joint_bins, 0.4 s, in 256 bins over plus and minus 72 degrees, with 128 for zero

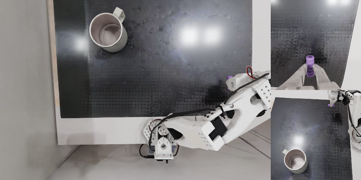R joints 57 26 -15 81 -27, 127 -201 50, 0 4 -100, 5 -100 -4, 7. Camera 150 31 563, -8 8 -99, -3 -100 -8

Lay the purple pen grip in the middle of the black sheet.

128 129 127 128 128 5
